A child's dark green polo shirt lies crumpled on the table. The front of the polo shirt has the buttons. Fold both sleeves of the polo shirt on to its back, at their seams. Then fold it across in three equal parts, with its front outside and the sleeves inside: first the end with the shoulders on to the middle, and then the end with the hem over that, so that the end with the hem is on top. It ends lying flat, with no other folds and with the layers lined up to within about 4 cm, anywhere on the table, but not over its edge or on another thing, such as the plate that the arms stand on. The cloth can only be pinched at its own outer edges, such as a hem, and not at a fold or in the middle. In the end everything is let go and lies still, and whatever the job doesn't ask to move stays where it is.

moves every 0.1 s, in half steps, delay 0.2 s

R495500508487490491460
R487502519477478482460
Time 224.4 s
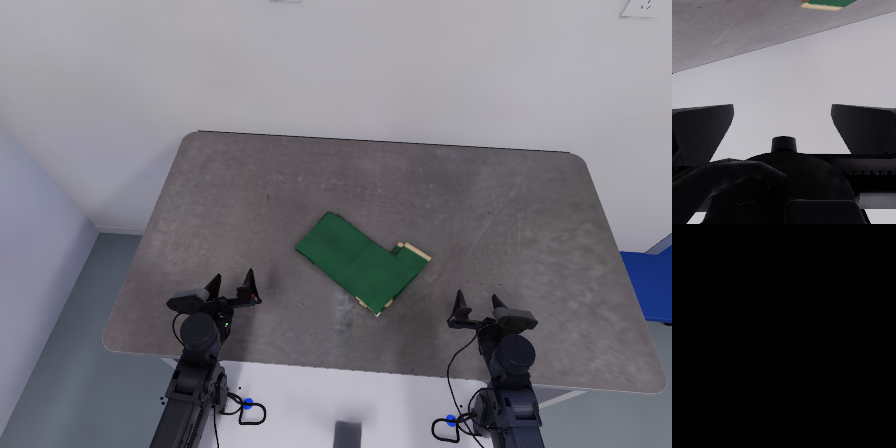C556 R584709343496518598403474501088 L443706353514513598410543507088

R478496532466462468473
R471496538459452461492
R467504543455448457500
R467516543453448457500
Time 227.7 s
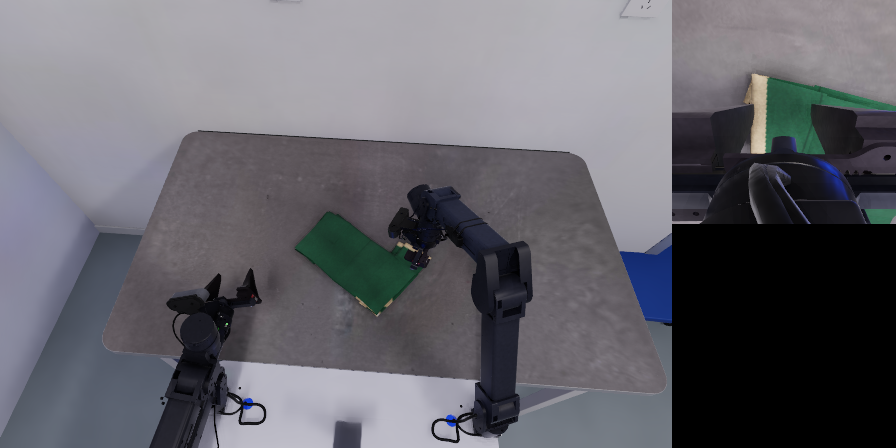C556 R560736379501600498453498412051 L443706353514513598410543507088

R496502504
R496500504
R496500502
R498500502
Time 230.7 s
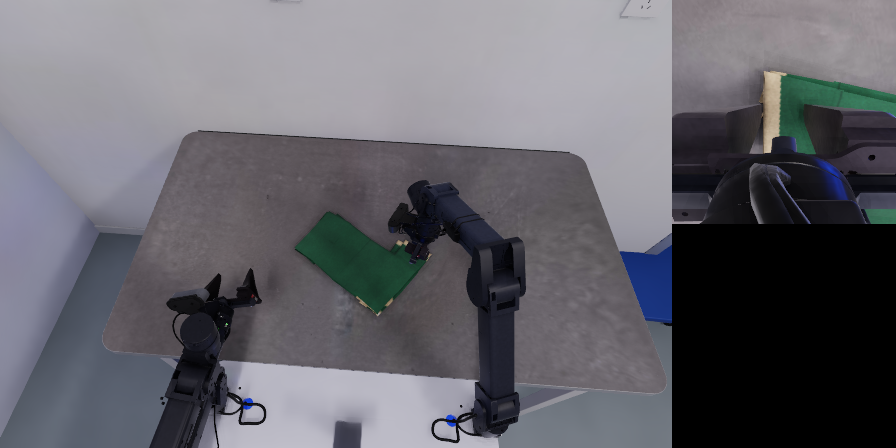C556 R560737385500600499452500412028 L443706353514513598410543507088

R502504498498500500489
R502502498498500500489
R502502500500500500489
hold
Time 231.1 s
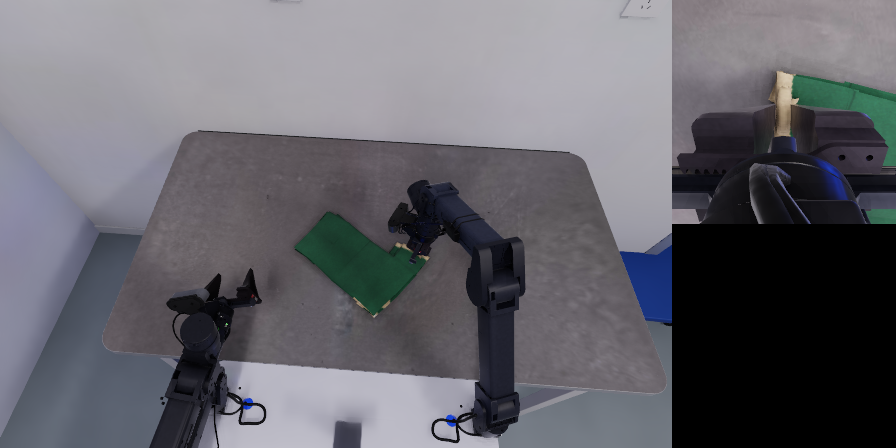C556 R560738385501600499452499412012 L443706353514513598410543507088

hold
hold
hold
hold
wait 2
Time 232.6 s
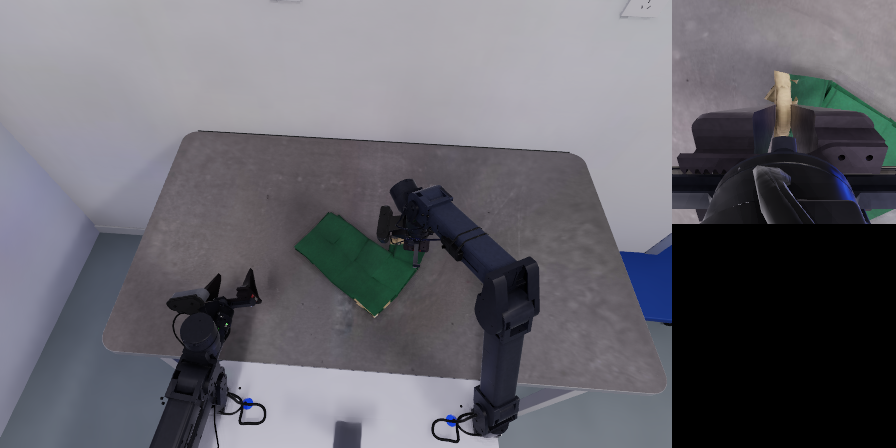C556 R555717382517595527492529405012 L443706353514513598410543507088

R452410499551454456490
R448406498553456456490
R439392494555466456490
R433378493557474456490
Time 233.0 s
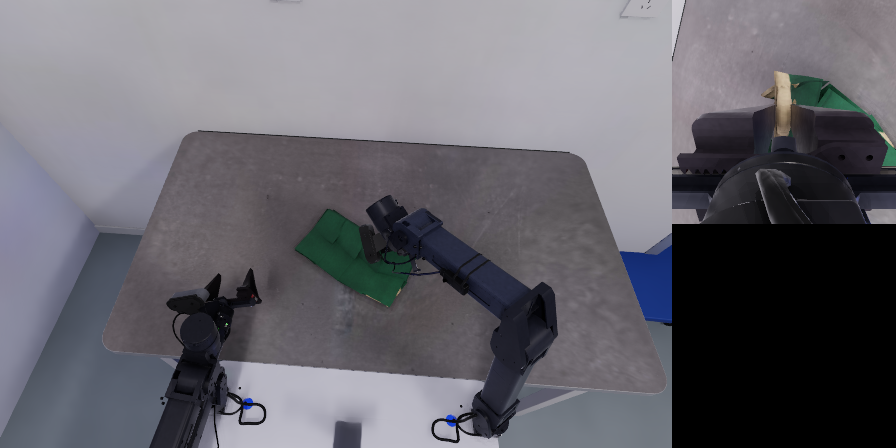C556 R546702379526576560533551421012 L443706353514513598410543507088

R427372489557486454490
R427372485555496452490
R427370483551498460490
R432370481546496467490
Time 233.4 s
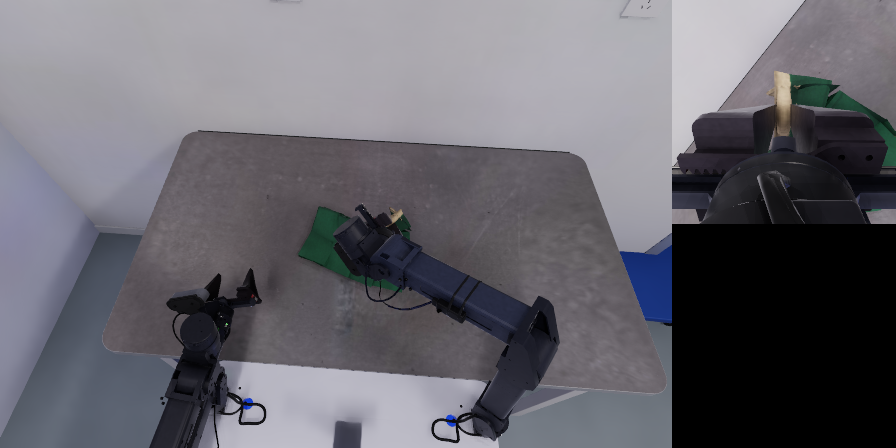C556 R532682377531543585563558448012 L443706353514513598410543507088

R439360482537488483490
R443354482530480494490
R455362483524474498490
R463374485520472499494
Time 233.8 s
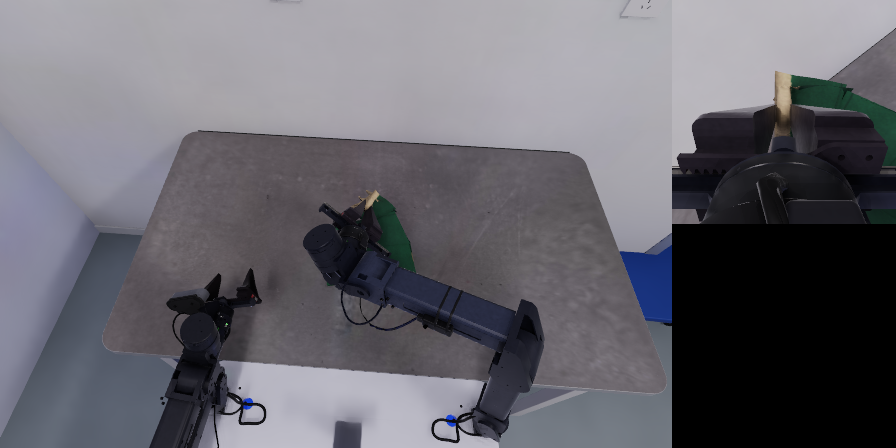C556 R518661374528515595578554468009 L443706353514513598410543507088

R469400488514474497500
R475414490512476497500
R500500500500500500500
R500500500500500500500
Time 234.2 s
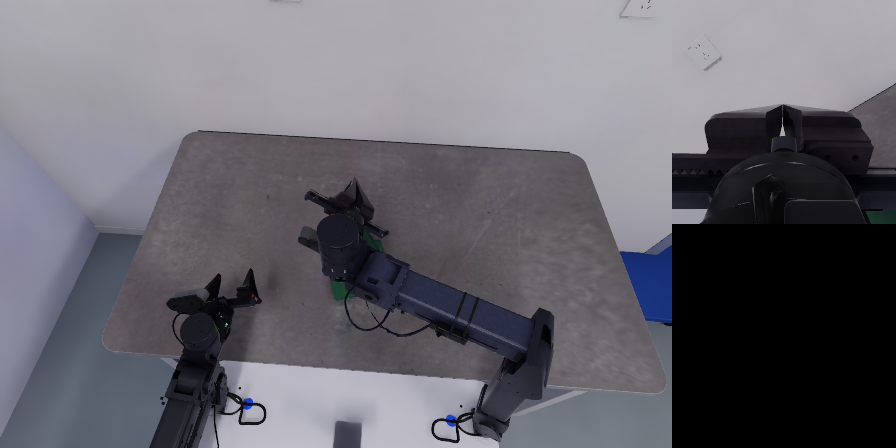C556 R510641372512505599583554487000 L443706353514513598410543507088

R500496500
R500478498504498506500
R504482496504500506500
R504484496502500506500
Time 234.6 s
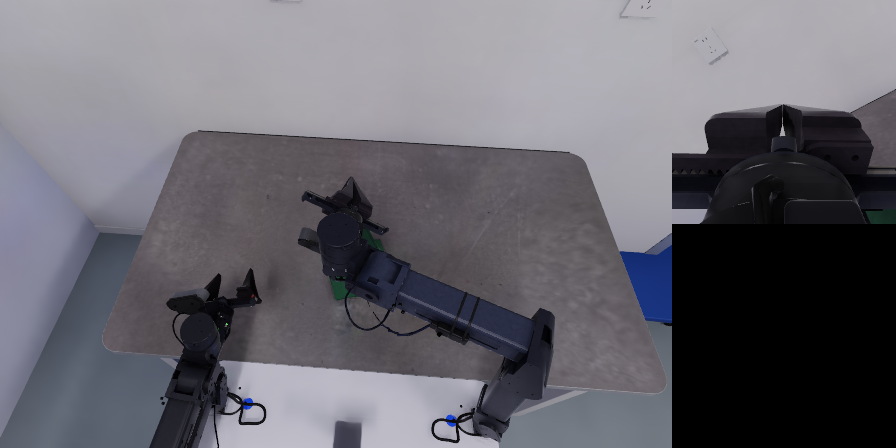C556 R509642372510505599585551488000 L443706353514513598410543507088

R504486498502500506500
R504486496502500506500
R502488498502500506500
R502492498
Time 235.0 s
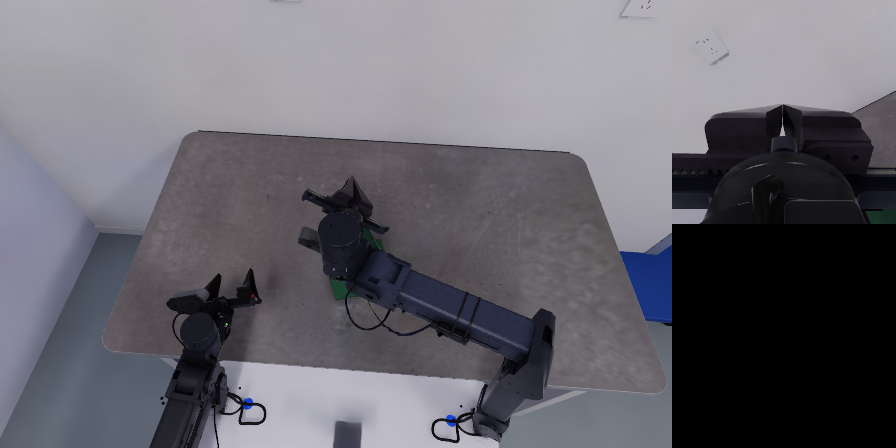C556 R510641372510505599585551489000 L443706353514513598410543507088

R502496498
hold
hold
hold
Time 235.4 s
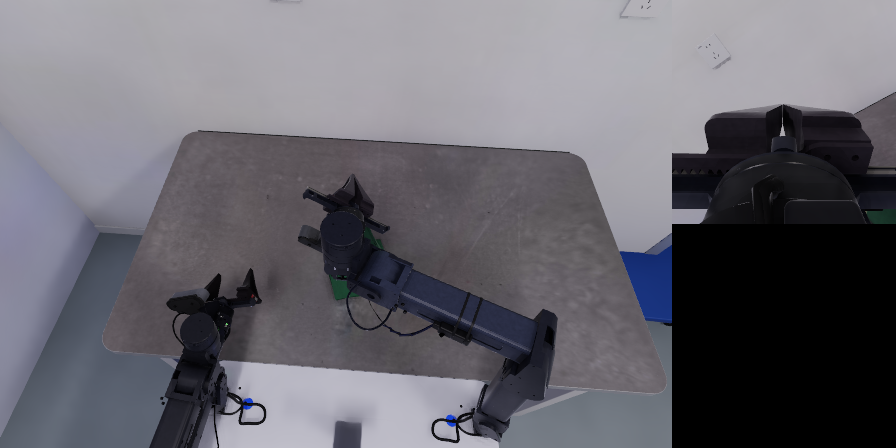C556 R510639372510504599584553489000 L443706353514513598410543507088

hold
hold
hold
hold
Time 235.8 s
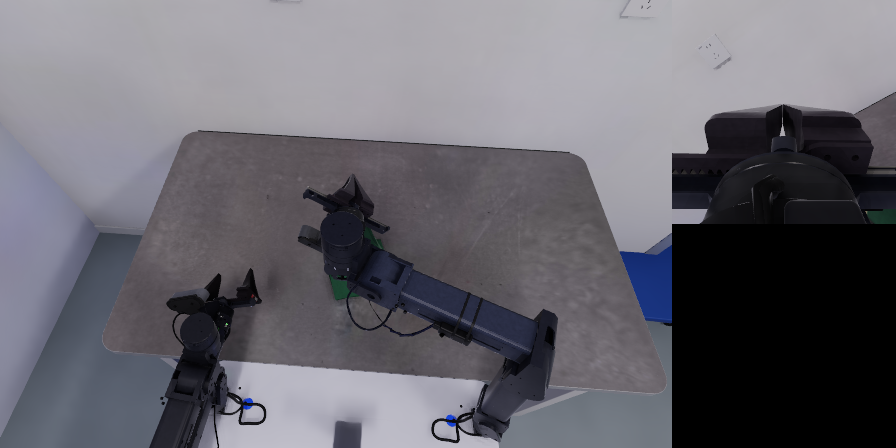C556 R510639372510504599584554489000 L443706353514513598410543507088

hold
hold
hold
hold
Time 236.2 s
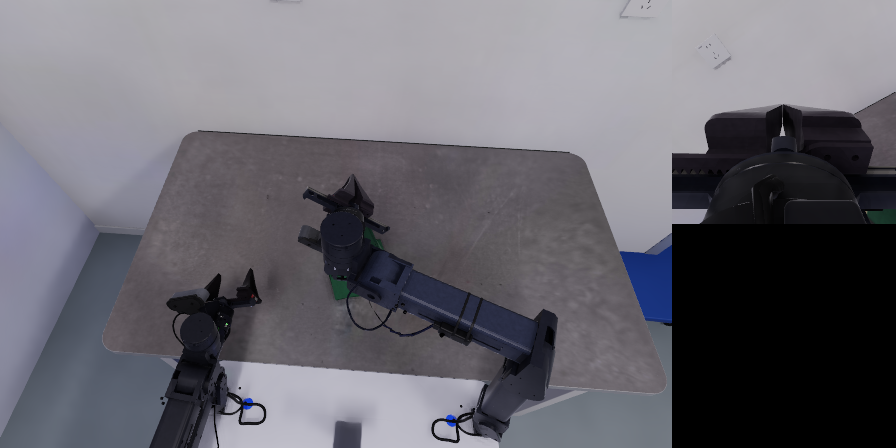C556 R510639372510504599584554489000 L443706353514513598410543507088

hold
hold
hold
hold
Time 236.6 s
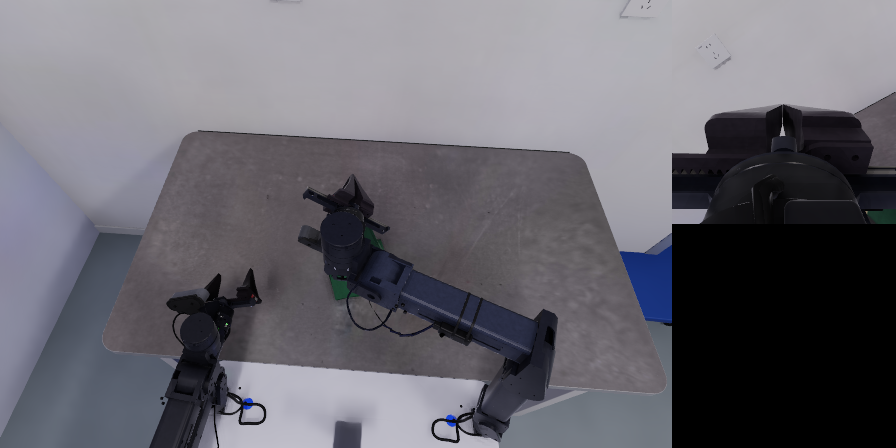C556 R510639372510504599584554489000 L443706353514513598410543507088

hold
hold
hold
R520506495501502520540 L512496505486498501460
R541512487503502538540 L525490508472496502460
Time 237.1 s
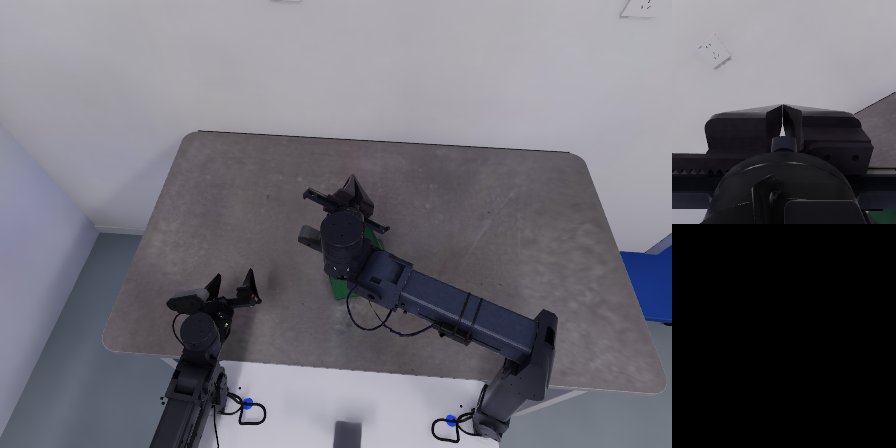C556 R510639372510504599584554489000 L443706353514513598410543507088

R567518479504504562540 L537482515458492505460
R580522474506506578529 L545484519448488506460
R582530472506506586516 L552490520446486506468
R580534474506506588506 L553494518446486504485
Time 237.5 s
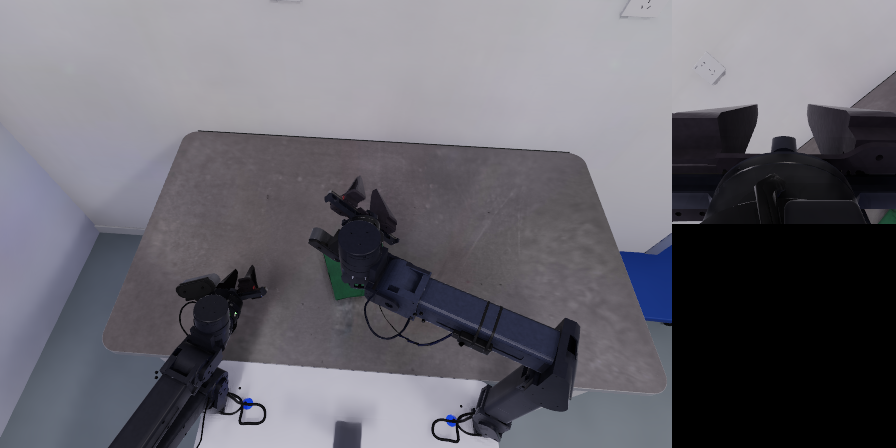C556 R519642368511505599567574489049 L450703355514534593409541499034

R578538474504506588500 L557500518448488504500
R578540472504504588500 L561502516450490504500
R576544472506504588500 L565504515454492503500
R572544473506506588500 L569506515454494501500
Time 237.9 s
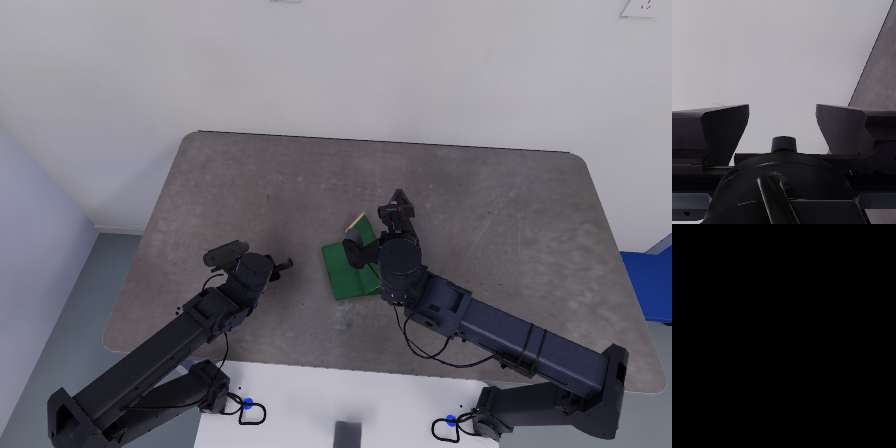C556 R536649363512508599519598490060 L463700360508563577408534481011

R568546473506506588500 L573506515458496499500
R568550473506506588500 L575510513460498499500
R564556473504504588500 L573512511464498499500
R562558473504504588500 L573512511466498496500
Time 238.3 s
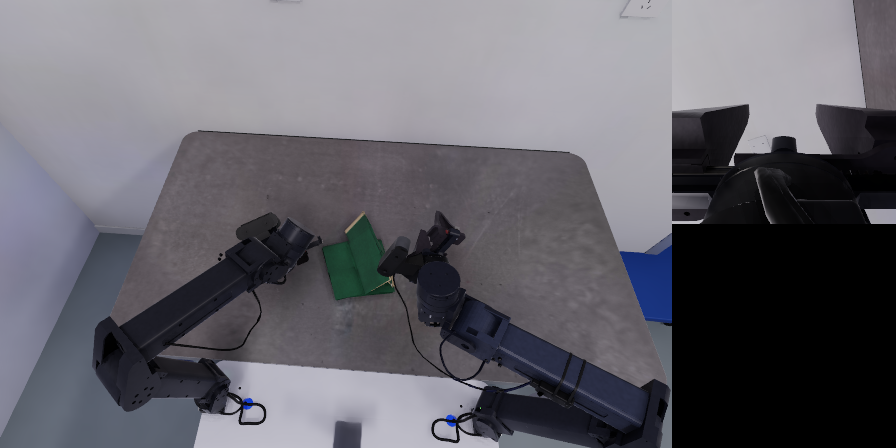C556 R550658357511510599465593494060 L478700365506582557409527470011

R560562472504504588500 L573514513468498496500
R560564472506506588500 L575514513468500494500
R560566472506506588500 L583518512468500494500
R558566474506504588500 L589520514467498492500
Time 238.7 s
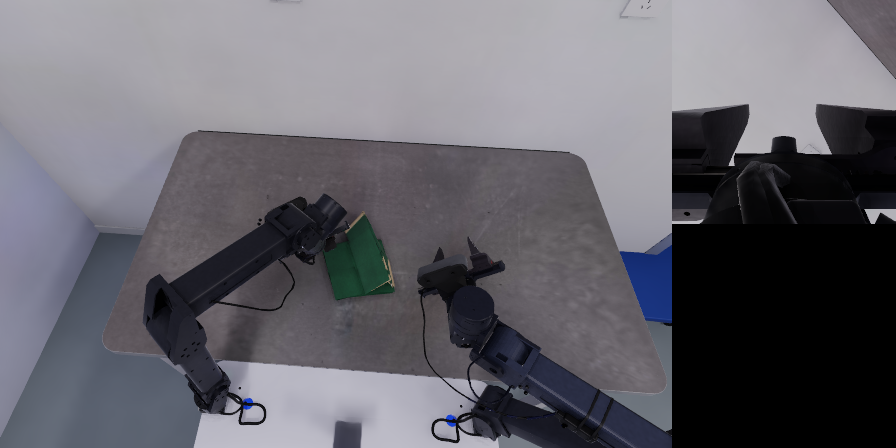C556 R563670351508512599421561499060 L493701369509591539410525464011

R550560476506502580500 L603526515471498492500
R544558477503502572500 L614530518473498490500
R523536486501500544500 L609538514483500491500
R506516494499498520500 L595546509489500493500
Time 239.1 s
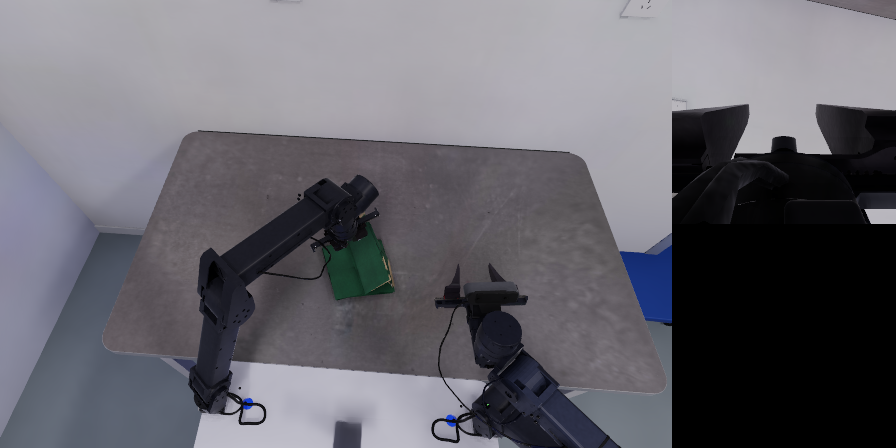C556 R575682346506511599401513505060 L513703374517596523412525460011

L581560508498500496500
L571572507500500496500
L536580505496498502500
L508580503493498509500
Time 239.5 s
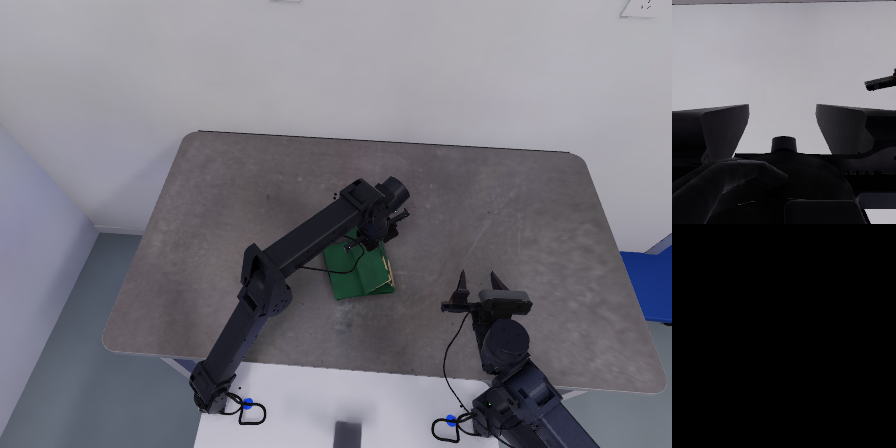C556 R577685345504512599400498505060 L532712376523595519414529459011

L474564496483498521500
L453548489476498532500
L432530481474500534500
L422520476474502534500
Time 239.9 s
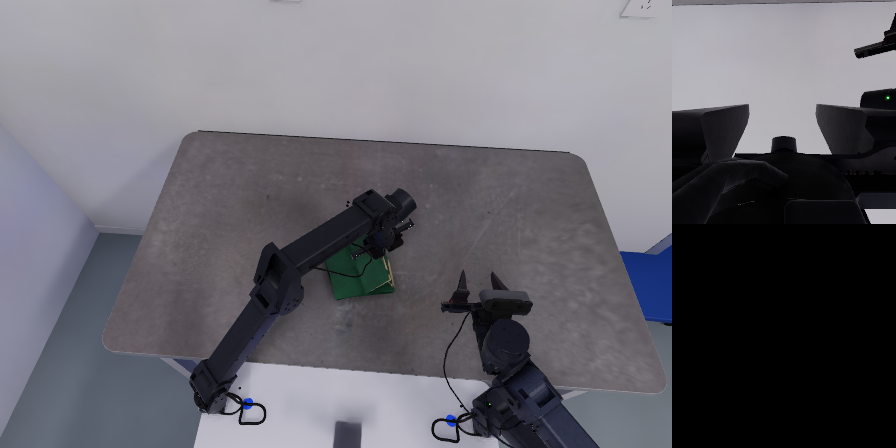C556 R577685344504512599400498505060 L534723377518597514413522457011

L420514476480502528500
L420514476484502523500
L426508479491500515500
L429500483496500506500
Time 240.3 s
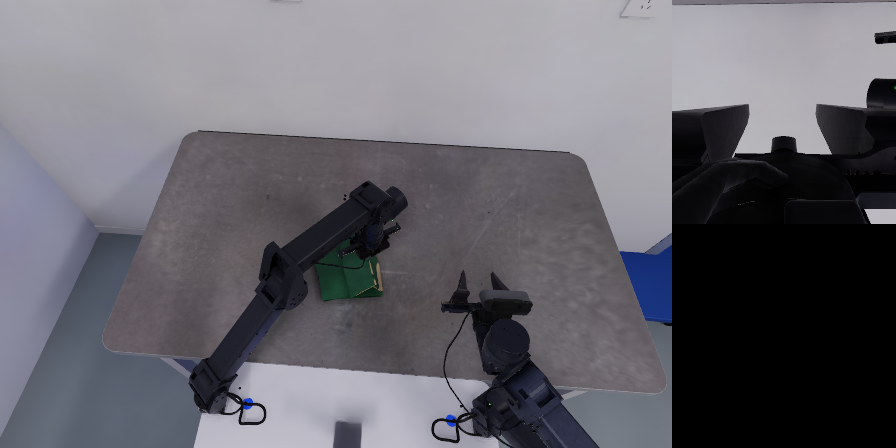C556 R577685344504512599400498505060 L522725374503600501411503455011

L439490490
L452482497
L472478504
L485474511
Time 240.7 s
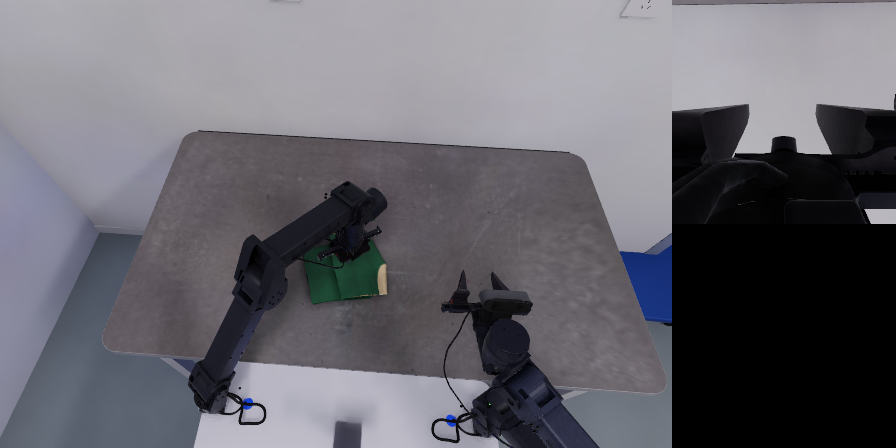C556 R577685344504512599400498505060 L510723371500600498411499454011

L490486505496502506500
L490504497495502508500
L489512493495502508500
L492510495496502506500
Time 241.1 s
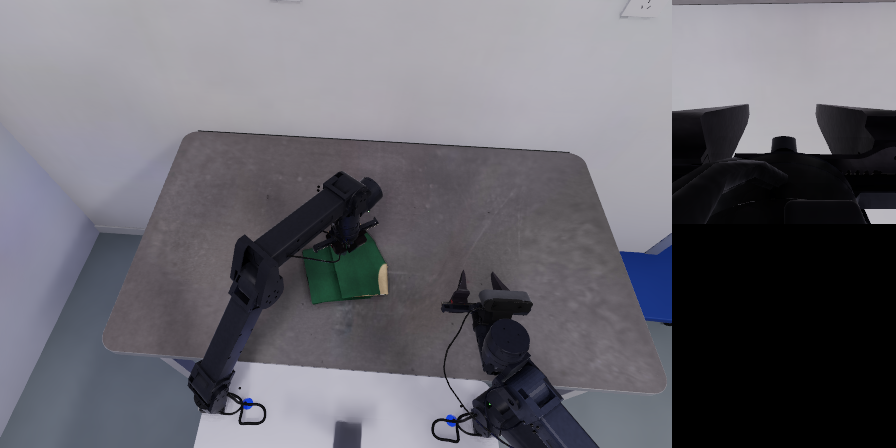C556 R577686344504512599400498505060 L508718373501600500411501455011

L492510497498502506500
L492510497498502506500
L494508496
L496506498
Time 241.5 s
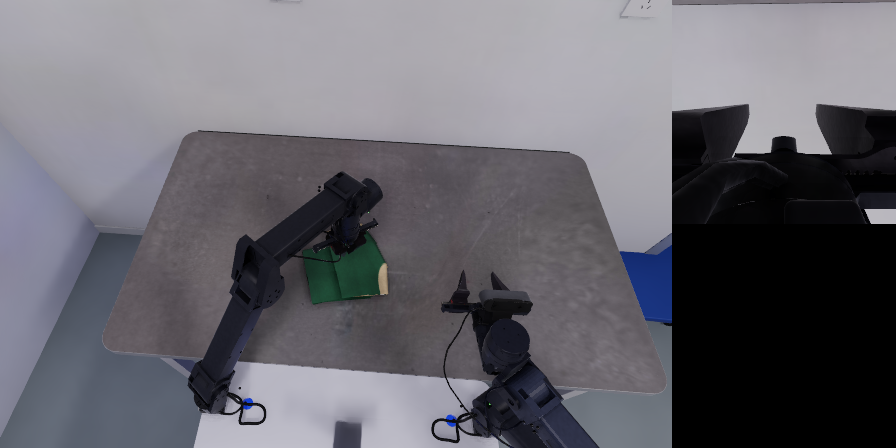C556 R577686344504512599400498505060 L508718373500600499411499455011

L498504498
hold
hold
hold
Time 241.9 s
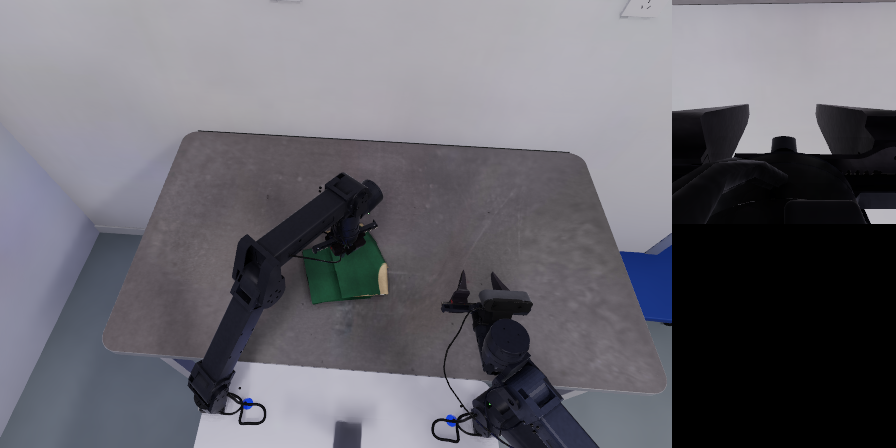C556 R577686344504512599400498505060 L507719372498600498410498456011

hold
L526500504516500503535
L555502510532502506535
L594510521549504506522
L611520534559502508500
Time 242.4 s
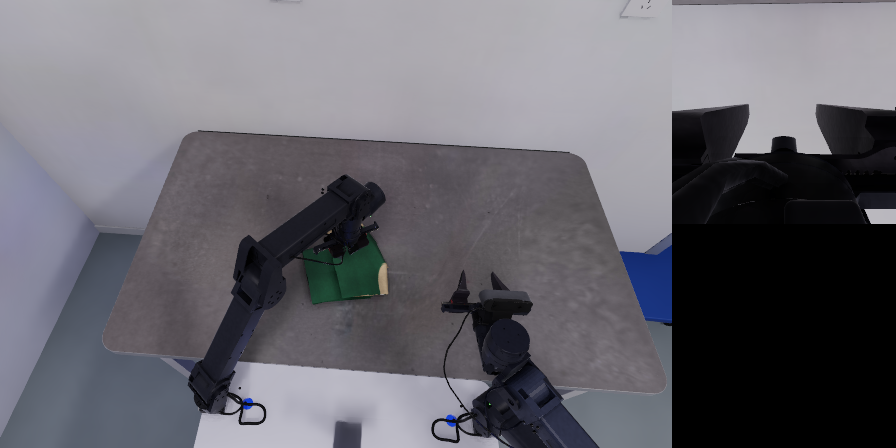C556 R577686344504512599400498505060 L509719372496600504410498457033

L595536543548500505500
L574546547532498502500
L541546543518496499500
L523544534510496499500
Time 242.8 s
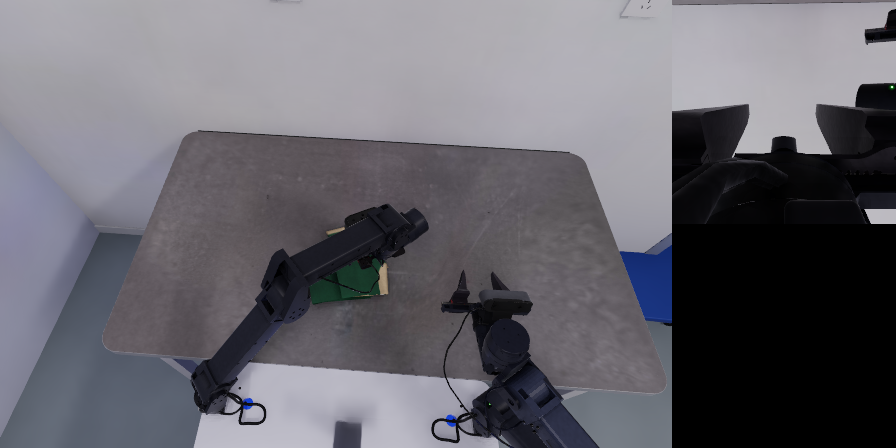C556 R577686344504512599400498505060 L530727377492593535407506463045

L514522521506496498500
L507506514
L501496508
L500496506
